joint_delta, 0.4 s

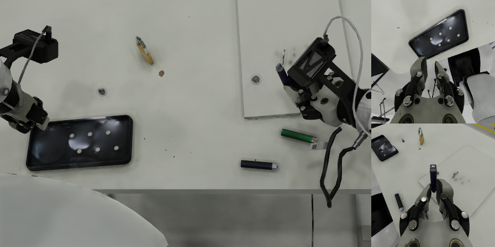R joints -51 -31 20 -79 -42 -30 -12, 469 -202 85, 49 78 -39, 84 -54 -2, 12. L joints 8 -33 11 -113 0 37 -61, 369 216 124, 13 -4 -99, -34 -94 -1, 18. Camera 3 -215 860, 44 21 -87, 12 -98 -17

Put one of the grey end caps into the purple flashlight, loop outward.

R554500521541553454676488 L524575509485511459550501
